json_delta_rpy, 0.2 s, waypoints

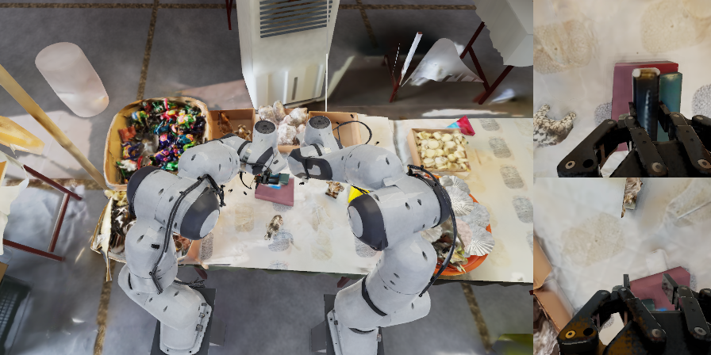R 522 -138 121, -1 0 -100, -95 31 0, 46. L 504 34 110, 1 -1 -100, 100 -7 1, 31. Camera -147 1 1250, 50 2 -87, 5 -100 0

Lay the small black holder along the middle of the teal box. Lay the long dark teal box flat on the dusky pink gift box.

{"right": {"position": {"x": -12.2, "y": -58.2, "z": 14.5}, "rotation": {"roll": 0.0, "pitch": -0.2, "yaw": -5.0}}, "left": {"position": {"x": 31.4, "y": -27.2, "z": -6.4}, "rotation": {"roll": 0.3, "pitch": 0.2, "yaw": 0.1}, "grip": 0.00}}
